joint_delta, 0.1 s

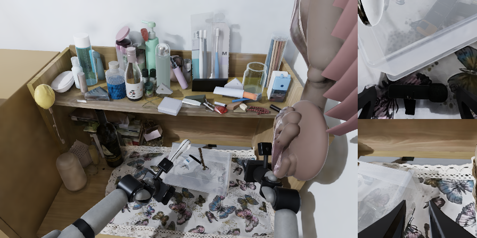R joints 6 8 10 -118 6 50 -23, 586 -210 131, 84 28 -45, 23 -96 -18, 25. L joints -16 30 -33 -97 27 45 -7, 527 94 21, 52 -37 -77, -58 -81 0, 85. Camera 29 19 803, 76 4 -65, 7 -100 2

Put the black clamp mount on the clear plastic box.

R500500500500500500500501 L501490498515491489495501
